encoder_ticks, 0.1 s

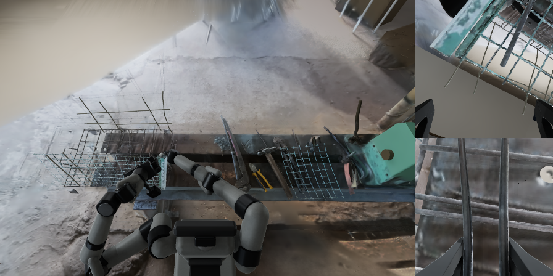R joints -42 -34 -52 -32 -9 28 -57, 420 309 36, -20 56 -81, 98 16 -13, 36. L joints 43 71 127 -142 29 -36 -89, 280 246 405, 78 1 -63, -32 86 -39, 89. Camera -123 4 1231, 54 -1 -84, 0 -100 1
1569,1659,1460,1682,1949,2367,1404,36,2543,2861,3491,428,2373,1641,1036,89

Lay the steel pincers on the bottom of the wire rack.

1569,1667,1448,1666,1958,2372,1410,52,2543,2861,3491,428,2373,1641,1036,89
